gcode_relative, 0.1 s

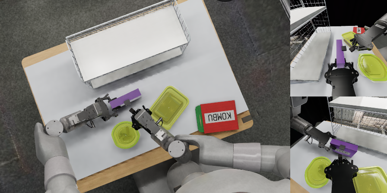R 343 111 83, 76 38 -53, 44 -90 -1, 0. L 396 164 68, 5 -88 -47, -100 -5 0, 28. Camera 285 88 1378, 7 -3 -100, -38 -92 0

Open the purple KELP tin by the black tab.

T1 G91 G1 X-0.1 Y1.4 Z0.4 A0.1 B0.1 C-0.1 S0.0
T2 G91 G1 X0.0 Y0.0 Z0.0 A0.0 B0.0 C0.0 S0.0
